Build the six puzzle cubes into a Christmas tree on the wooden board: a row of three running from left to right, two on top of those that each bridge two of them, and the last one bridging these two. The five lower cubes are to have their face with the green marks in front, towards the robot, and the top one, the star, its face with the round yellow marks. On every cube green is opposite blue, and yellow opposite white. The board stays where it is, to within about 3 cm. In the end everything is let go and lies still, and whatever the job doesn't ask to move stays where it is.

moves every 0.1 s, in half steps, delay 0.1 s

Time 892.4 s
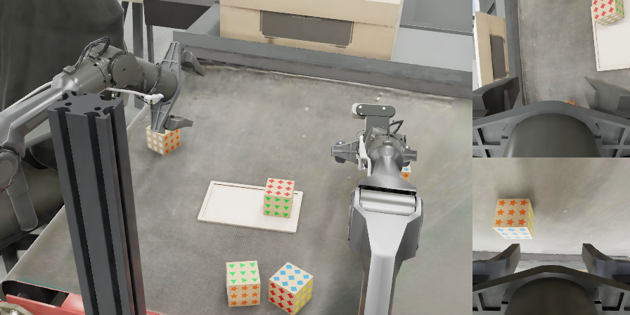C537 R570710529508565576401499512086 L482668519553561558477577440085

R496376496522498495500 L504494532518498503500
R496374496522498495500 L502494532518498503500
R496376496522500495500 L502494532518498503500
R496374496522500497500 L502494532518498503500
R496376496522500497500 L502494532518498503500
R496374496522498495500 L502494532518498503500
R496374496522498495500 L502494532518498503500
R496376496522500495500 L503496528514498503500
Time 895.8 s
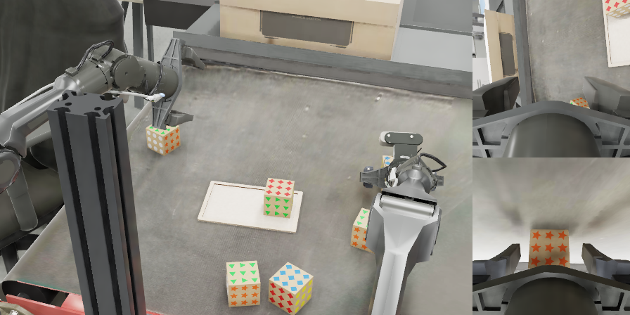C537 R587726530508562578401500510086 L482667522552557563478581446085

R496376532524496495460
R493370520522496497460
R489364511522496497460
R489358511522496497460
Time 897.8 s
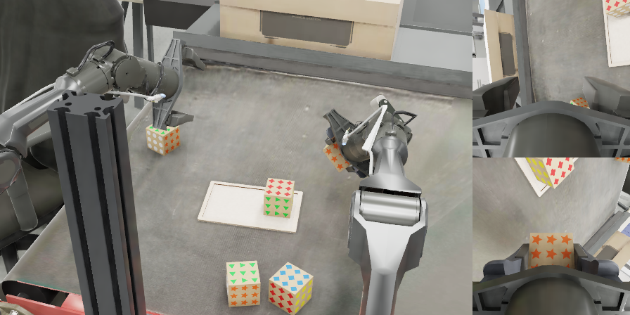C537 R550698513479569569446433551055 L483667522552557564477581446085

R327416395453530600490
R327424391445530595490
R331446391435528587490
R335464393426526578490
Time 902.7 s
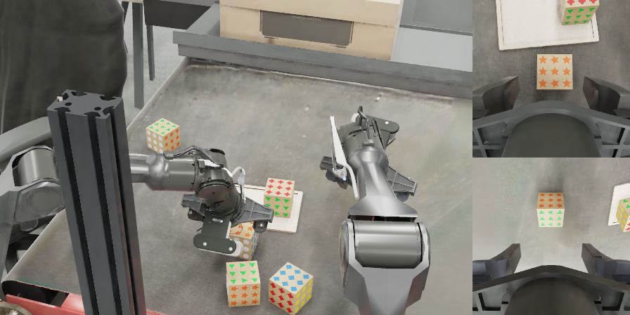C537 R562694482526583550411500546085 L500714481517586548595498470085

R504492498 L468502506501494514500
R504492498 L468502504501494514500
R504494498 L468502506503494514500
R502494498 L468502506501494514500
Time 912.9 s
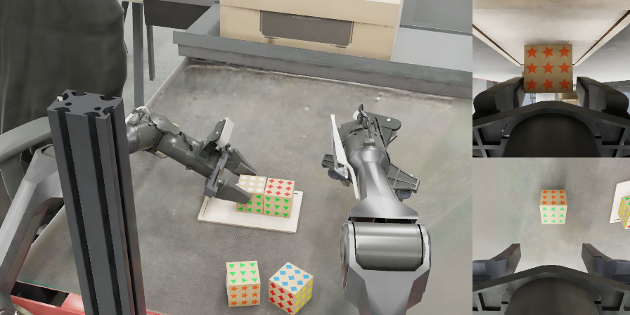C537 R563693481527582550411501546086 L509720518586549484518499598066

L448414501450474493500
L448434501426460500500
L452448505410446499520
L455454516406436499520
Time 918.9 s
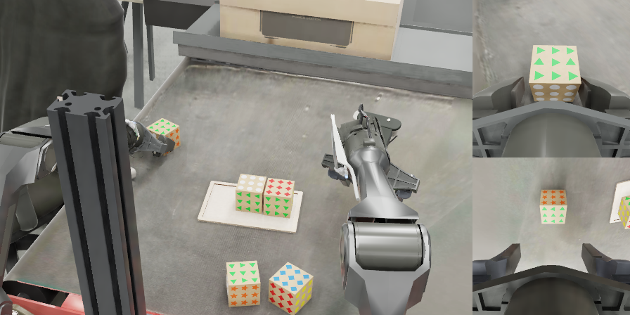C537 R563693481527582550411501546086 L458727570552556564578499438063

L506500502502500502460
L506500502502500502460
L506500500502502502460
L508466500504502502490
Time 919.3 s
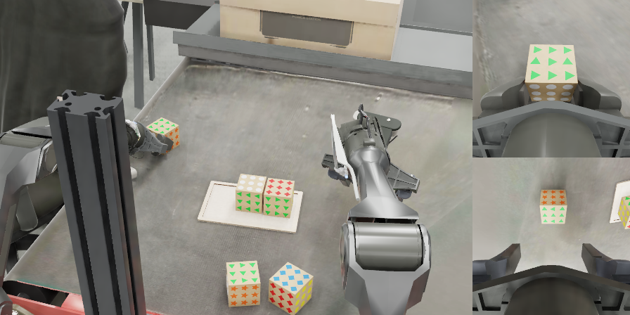C537 R563693481527582550411501546086 L458727570552556564578499438055

L510432501506502500490
L515412487515516519490
L522396471526530537490
L532404454539548562490
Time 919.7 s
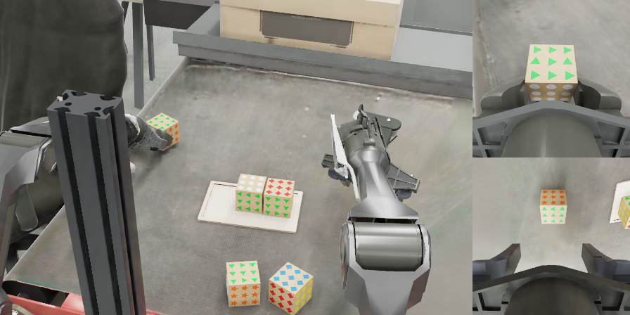C537 R563693481527582550411501546086 L458722569551558563576504435055

L539422440546560577490
L544444434550570585490
L542458434553574591490
L540474434553576591490
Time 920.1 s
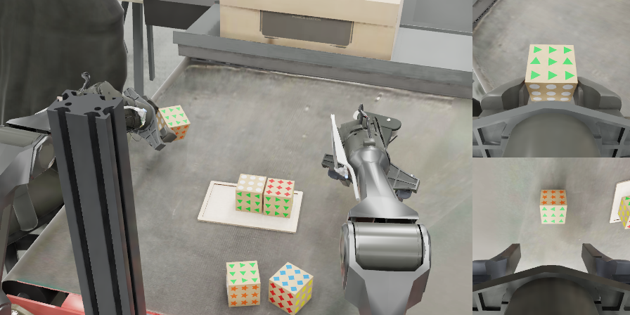C537 R563693481527582550411501546086 L464711559550565557539542418055

L537482436551576591490
L537490438549578591490
L537494438549580591490
L537498440549582591490
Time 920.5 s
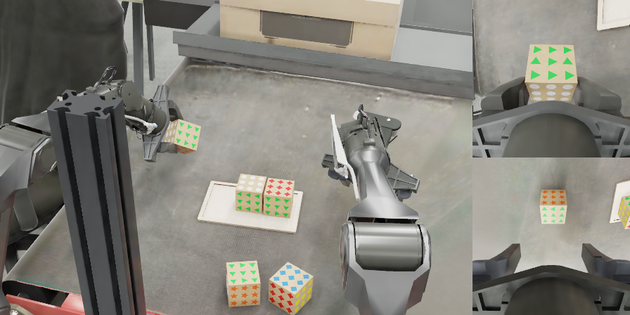C537 R563693481527582550411501546086 L471710546541576551476563426055

L535502440547584591490
L535508442545586593490
L533512444545586593490
L531512446543586590490
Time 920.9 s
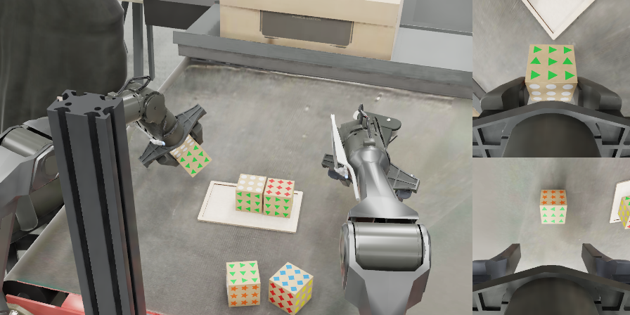C537 R563693481527582550411501546086 L477712534528583548421548462055

L531514450541584590490
L524510463534570576490
L517506473531558564490
L506502492522538541490
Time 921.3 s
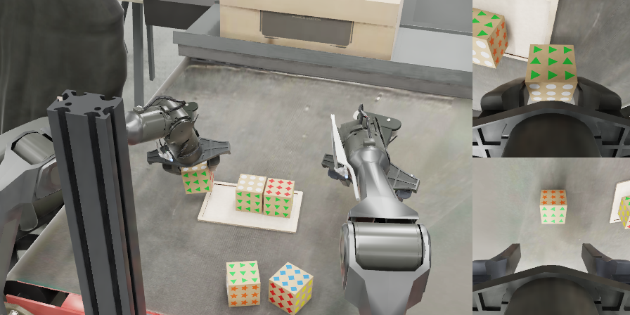C537 R563693481527582550411501546086 L482714523515585551401514506055

L500502506517524527490
L497498516515514517490
L497498518513510513490
L497498516513510511490
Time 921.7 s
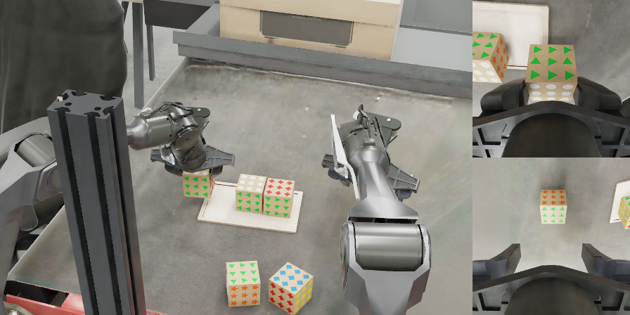C537 R563693481527582550411501546086 L483715521512585552401504516055

L497498516511510511490
L497498516511510511490
L499496516513510511490
L499496516513508511490
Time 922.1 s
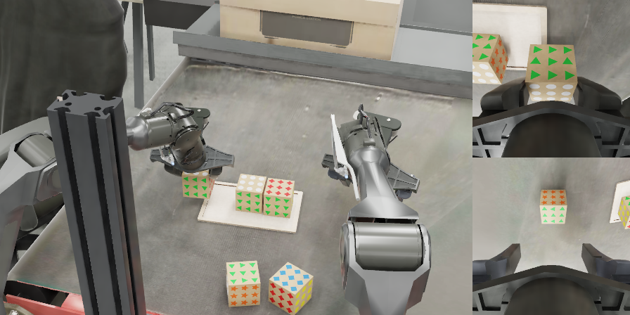C537 R563693481527582550411501546086 L483715521512585552401503517055

L499496516514508509490
L499496516512508509490
L499496516511508511490
L501496516514510509490
L501494516514508509490
L501494516514508509490
L501494516514510509490
L501494516512508509490
L501494516514508509490
L501494516514508509490
L501494516512510509490
L501494516514510509490
L501494516514510509490
L501494516512508509490
L501494516512508509490
L501494516514508509490
L501494516514508509490
L503494516512508509490
L503494516514510509490
L501494516514510509490
L501494516514508509490
L519492527515510511490
L536490536519512511490
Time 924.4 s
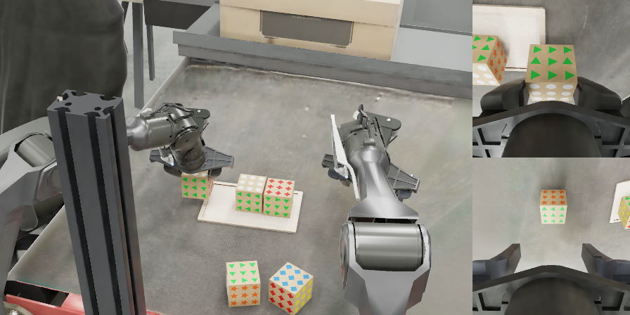C537 R563693481527582550411501546086 L483715521511585552401502517055

L542498540519514511490
L538510538519514511490
L522528529517512511490
L513540523515512511490
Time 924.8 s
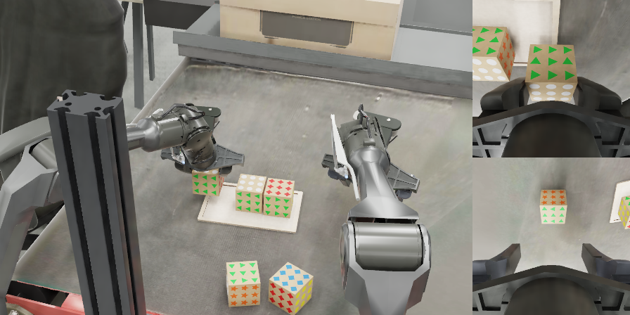C537 R563693481527582550411501546086 L488717524512583554402502519055

L509536520514510509490
L507532518514510507490
L507520516514510507490
L507508516514510507490
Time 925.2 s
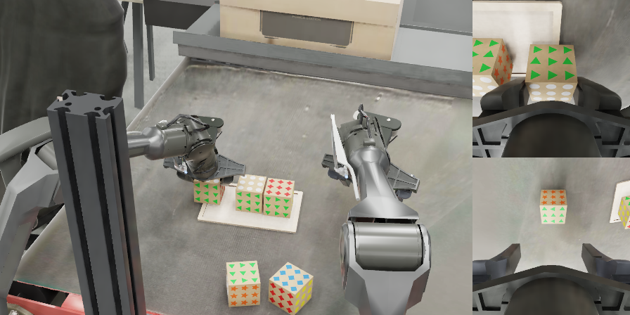C537 R563693481527582550411501546086 L489722524511583555402501519055

L505504516512510509514
L503504514512510509512
L503504514511510511510
L503504514512510509500
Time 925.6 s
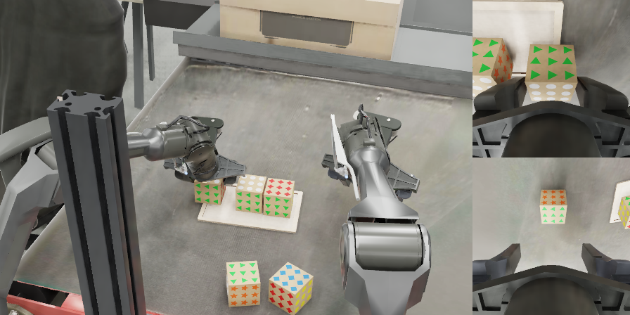C537 R563693481527582550411501546086 L489722525512583555402501519066

L503504514512510509500
L503504514511510511500
L496490494511510511500
L491474474511508511500
L486464459510510509500
L482454455508512506500
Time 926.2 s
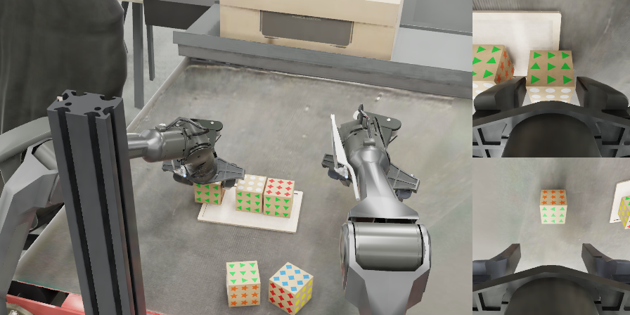C537 R563693481527582550411501546086 L488722521512583554402501520066

L465470478502522494460
L452490501495532482460
L437506525499534472460
L424512542508530466477
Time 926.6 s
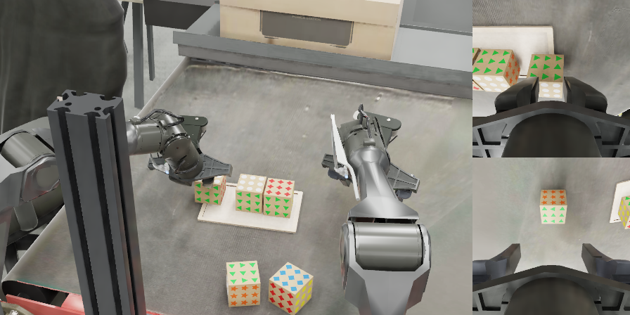C537 R563693481527582550411501546086 L482716515523584548404511527025

L448528545513520475490
L478540547517514485500
L511552549516510495500
L527562556516508501500
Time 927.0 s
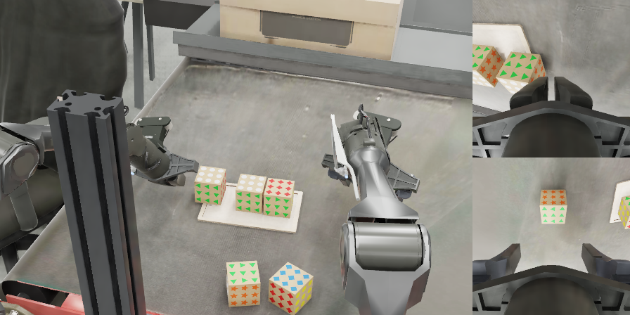C537 R563693481527582550411501546086 L472720520540579546410526534008

L540556544514506503500
L546536532512506501500
L553512519514506499500
L558500511514506499500
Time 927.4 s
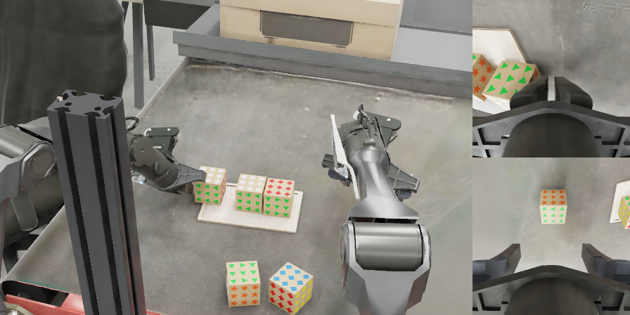C537 R563693481527582550411501546086 L477728523541579545410526535008

L556500507512506501500
L556500505512508501500
L540502506512508503500
L526504507510506503500
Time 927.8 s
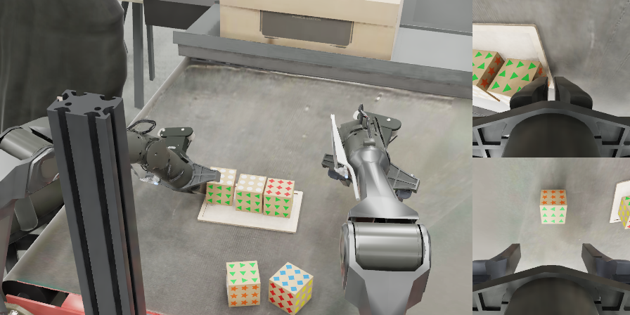C537 R563693481527582550411501546086 L484727523542578546410527536008

L504486506512506503500
L492466502512506503500
L478448497512506505500
R500500500 L464434494512506503500
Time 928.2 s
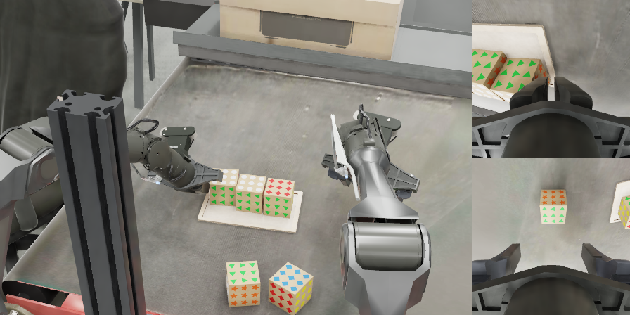C537 R563693481527582550411501546086 L484725521541578546410526535008

R500502500 L461430484514506503500
L461430476514506501500
R485524509 L460420460516506497540
R473546519498498502500 L459410450518506495540
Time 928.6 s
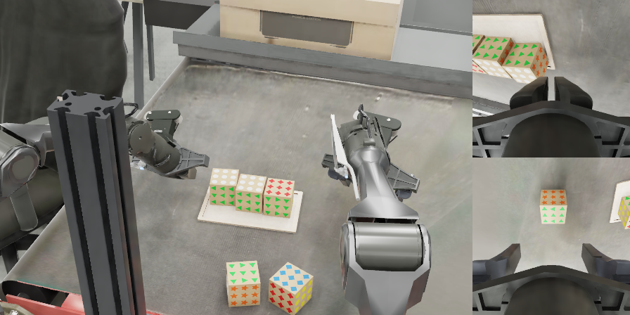C537 R563693481527582551411501546086 L477712517542577548411526536015

R454576532 L457402446522504493540
R440602541496496504500 L457398444526504491540
R442598539 L461404446527504489531
R450582531 L465410450527504489514
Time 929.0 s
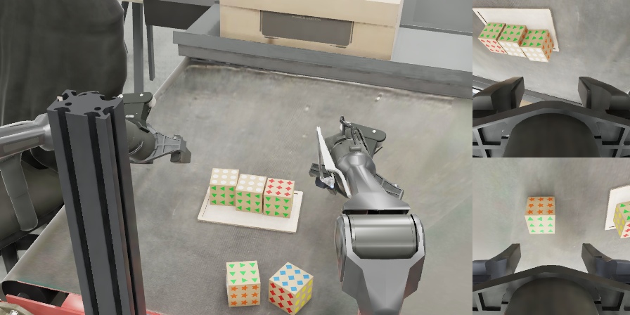C537 R557703486526582550411500546086 L469693505548569554413530539077

R469548516 L476430465522504491500
R484524507 L485450477520504495500
R492512500 L498480496516504499500
R496510496 L507500510512504503500
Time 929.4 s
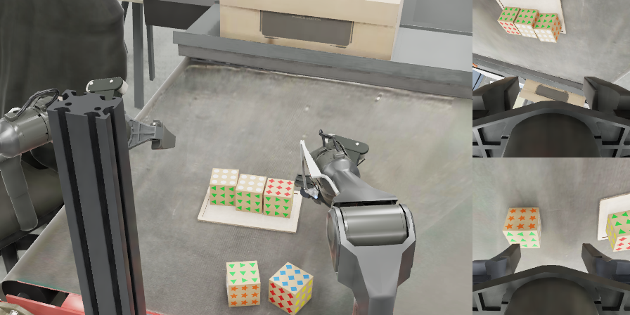C537 R552710489525582551411499546086 L463678496553560560415533542085

R496510496 L513512519510504507500
R494510496 L515514523508504506500
R494510496 L515514523508502506500
R496510496 L515514523510502505500
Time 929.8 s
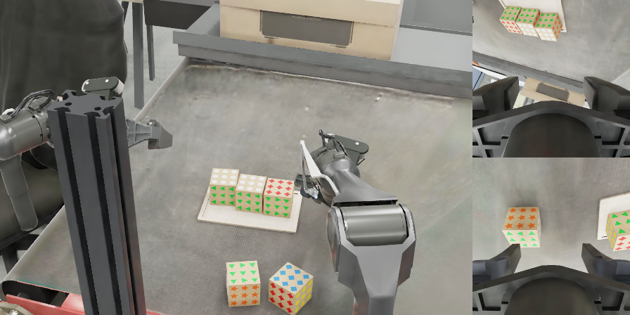C537 R552710490525582551411499546086 L462678495553560560415533542085

R496510496 L515512525510502505500
R496510496 L517510523510504505500
R496510496 L517510525510504505500
R494510496 L517510525510504505500
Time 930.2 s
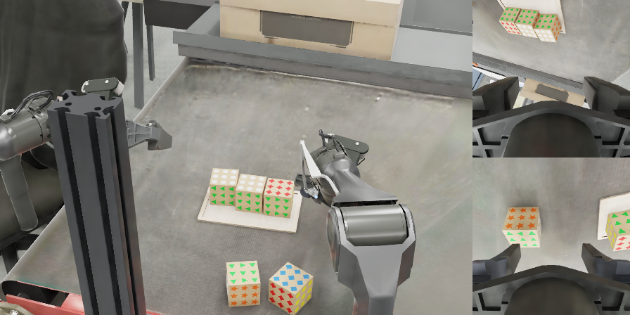C537 R552710490525582551411499546086 L462678495553560560415533541085

R494510496 L517508525510504505500
R496508496 L517510525510504505500
R498508494 L517510525510504505500
R498508496 L517508525510502505500
R498508496 L515508525510502505500
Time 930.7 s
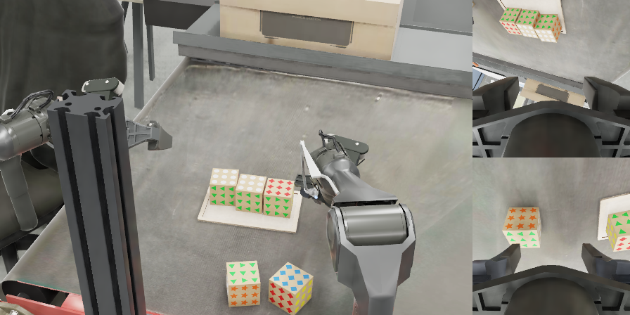C537 R552711490525582551411499546086 L462678495553560560415533542085

R498508496 L515510525510502505500
R498508496 L517510525510504505500
R498508496 L517510525510504505500
R498508496 L517508525510504505500
R496508496 L517508525512504505500
R498506496 L515510525510502505500
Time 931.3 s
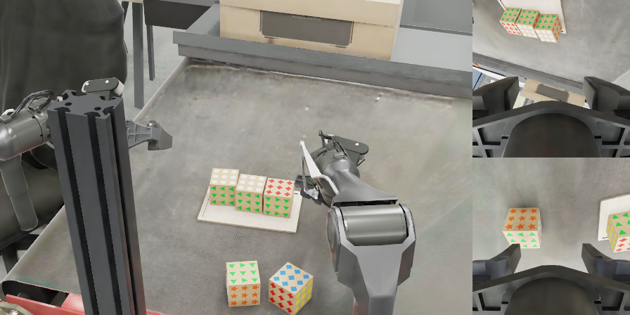C537 R552711489525583550411499546086 L462678495553560560415533542085

R498504498 L515510525510502505500
L517510525510502505500
L517508525510504505500
L517508525510504505500
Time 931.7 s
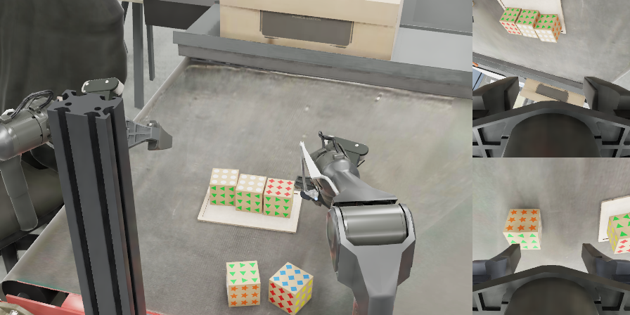C537 R552711489526583550411499546086 L462678495553560560415533541085

R515484491506500500500 L517510525510504505500
R531466486512500501500 L515510525510504505500
R541476480512500501500 L515510525510502505500
R551488479510500501500 L515510527510502505500
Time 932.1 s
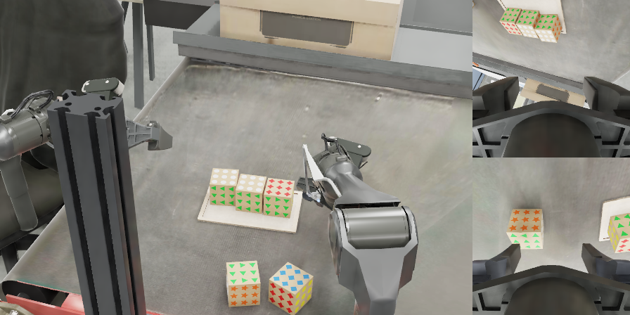C537 R554710488525581552411499545086 L462678495553560560415533542085

R547528482500500502500 L515508527510502505500
R541558486492500502500 L515508527510502505500
R528556497492502504500 L515510525510502505500
R520552505494502504500 L515510525510502505500
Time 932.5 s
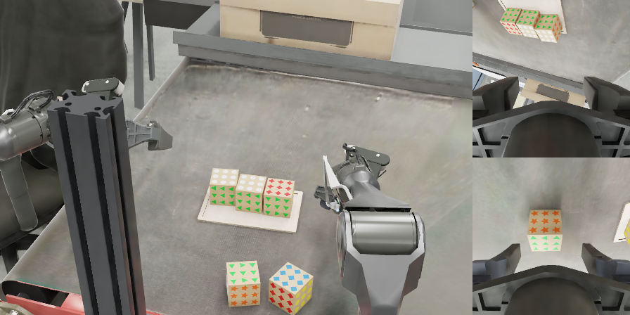C537 R562714485526582552411499545086 L462678495553560560415533542085

R515540515 L515510525510502505500
R513534519 L517508525512504505500
R515532521 L517510525512504505500
R517530525 L517510525512504505500
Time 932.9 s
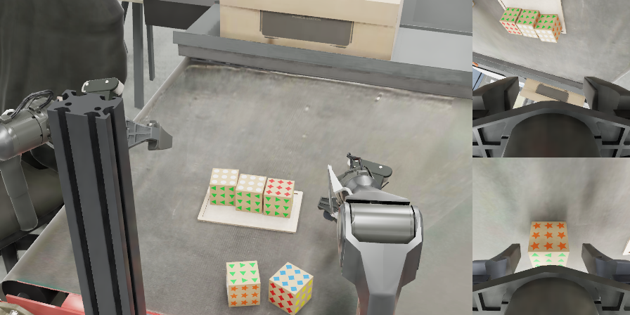C537 R563722486525583549411500545086 L462678495553560560415533541085

R513516519504502502460 L517510525510504505500
R509502515504502502460 L517508525510504505500
R507492510506502500460 L515508527512504505500
R508490508504504500460 L515508527512502505500
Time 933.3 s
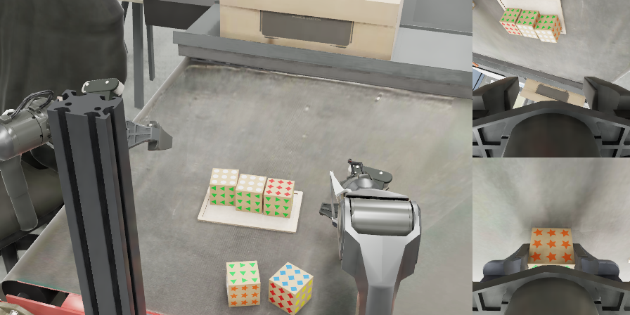C537 R565726488524584549410500545056 L462678495553560560415533542085

R506490506504504502460 L515508527510502505500
R506490506504504502460 L515508527510502505500
R506460504506502502490 L517508525510502505500
R506430504506504500490 L517508525510502505500
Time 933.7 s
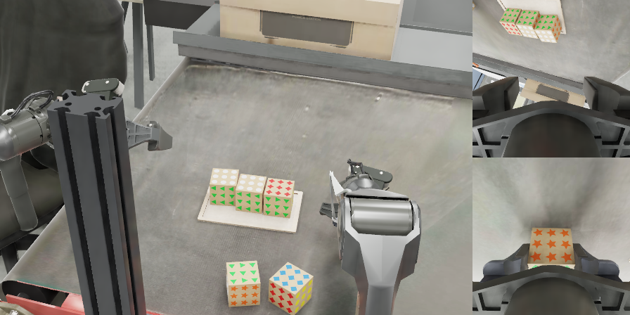C537 R565726488525584549411500545056 L462678495553560560415533542085

R492410506503482486490 L517508525510502505500
R476400507499462472490 L517508525512504505500
R456412506493438452490 L517508525512504505500
R444424507487422439490 L517508525510504505500
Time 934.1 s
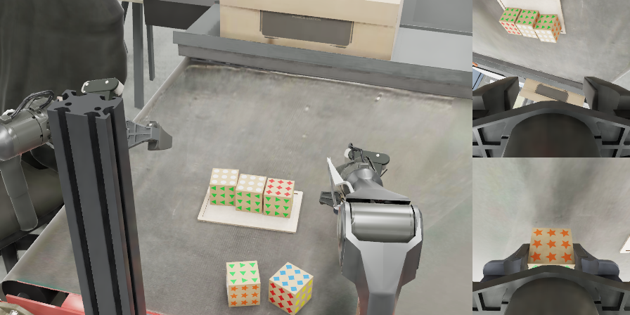C537 R563716489527582551406510533056 L462678495553560560415533541085

R444436507486416429490 L517508525510504505500
R448440507484414423490 L517508525512504505500
R450444507486416421490 L517508525512504505500
R450446505484418419490 L517508525510504505500
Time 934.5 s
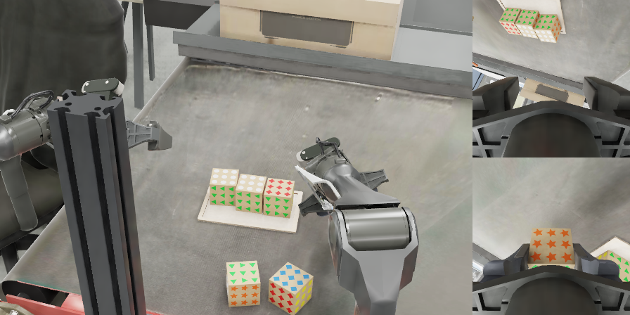C537 R553708490529577557412545484056 L462678495553560560415533541085

R452448503484420417490 L517508525510504505500
R454452502485422413490 L517508525512504505500
R456452502487424411490 L517508525510502505500
R456450504487426409490 L517508527510502505500
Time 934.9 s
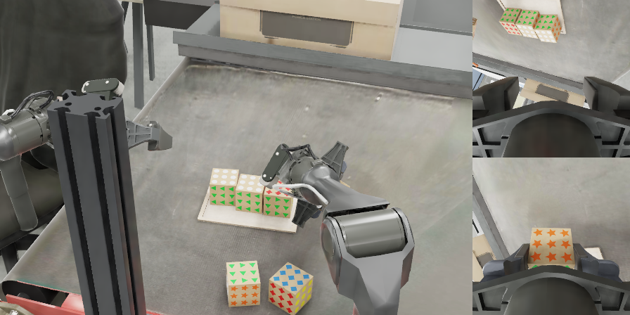C537 R543702492531568566457572446055 L462678495553560560415533542085

R458448504489430407490 L517508525510504505500
R458446504489432403490 L517508525510504505500
R460444504491436401490 L517508525510504505500
R462442506493438398490 L517508525510504505500
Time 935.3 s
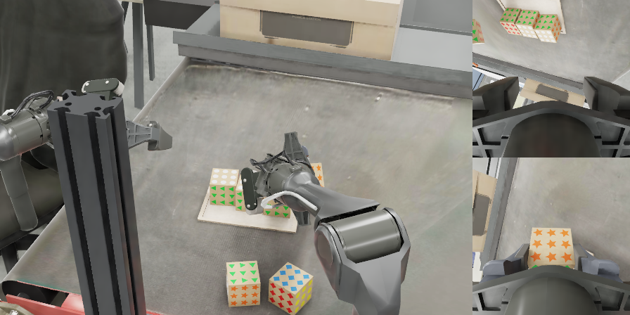C537 R532696493529558576521573435055 L462678495553560560415533542085

R462440506495442396490 L517508525510504505500
R462440506500446394490 L515508527510502505500
R464440506502452394490 L515508527510502505500
R466442506503456396490 L515508527510502505500
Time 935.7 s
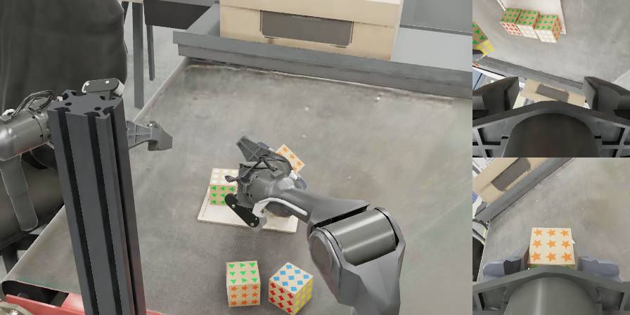C537 R521690495524546586577545454055 L462678495553560560415533542085

R476448507505466410490 L517508527510502505500
R486454507506476422490 L517508525510502505500
R504464504507490448490 L517508525510502505500
R516472503508500468490 L517508525510504505500
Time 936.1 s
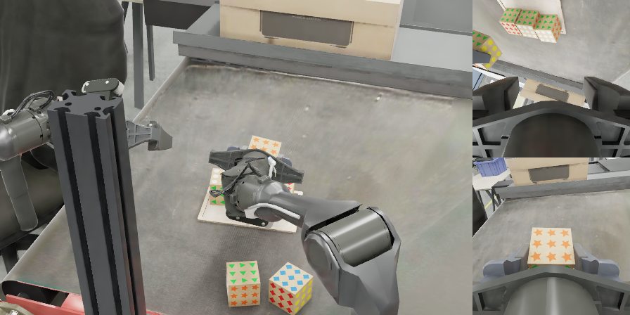C537 R512686496517537591597509478055 L462678495553560560415533541085

R524474501509508482490 L517508525510504505500
R526478501507510486490 L517508525510504505500
R526478499507510488490 L517508525512504505500
R528478499507510488490 L517508527510504505500
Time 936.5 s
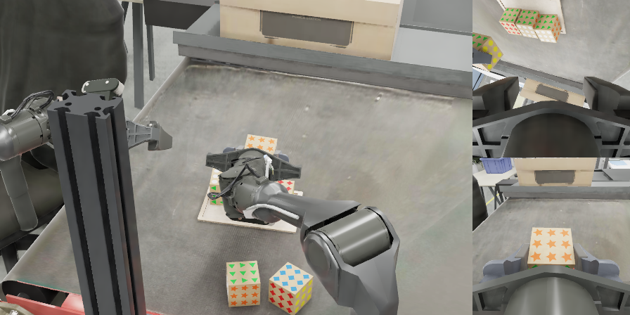C537 R511685496517535592598503481055 L462678495553560560415533542085

R528478499507510488490 L517508527510504505500
R528478499507510488490 L515508527510504505500
R526478499507510488490 L515508527510502505500
R526478499507510488490 L515508527510502505500
R526480499507510490490 L515508527510502505500
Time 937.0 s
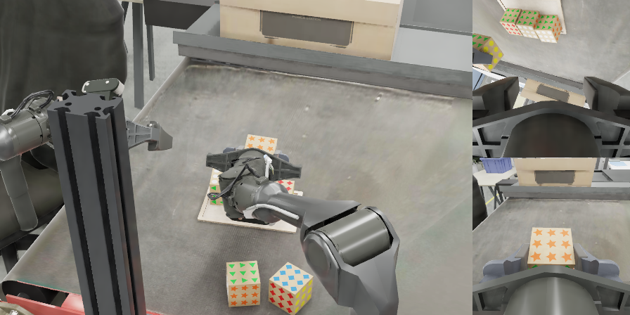C537 R512685496517535592598503481055 L462678495553560560415533542085

R524480499507510490490 L515508527510502505500
R524480499506510492490 L517508527510502505500
R524482499506510492490 L517508525510502505500
R524482499506510492490 L515508525510502505500
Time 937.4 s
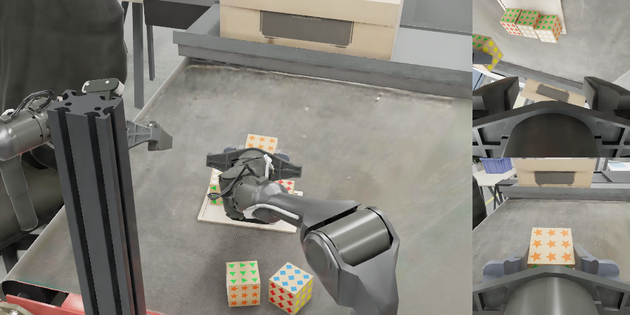C537 R512685496517535592598502481055 L462678495553560560415533542085

R524482499506510492490 L517508525512504505500
R524482499506510492490 L517508525512504505500
R524482499504510492490 L517508525510504505500
R520486499504510494490 L517508525510504505500
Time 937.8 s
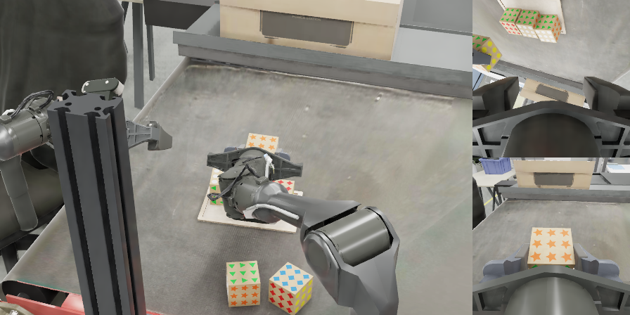C537 R512684496518534592598501480055 L462678495553560560415533541085

R518486499504508494490 L517508525512504505500
R518486499504508496490 L517508527510502505500
R516486499504506496490 L517508525510502505500
R516488499504506496490 L517508525510502505500
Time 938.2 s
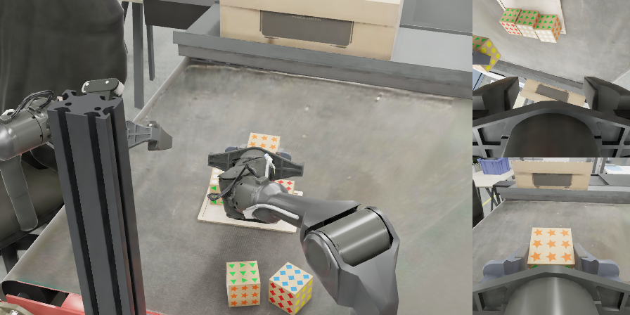C537 R513684496519533592598500480055 L462678495553560560415533542085

R514488499504506496490 L517508525510504505500
R514488499504506496490 L517508525512504505500
R514486499504506496490 L517508525510504505500
R516486499504508496490 L517508525510504505500
R516486499504506496490 L517508525512504505500
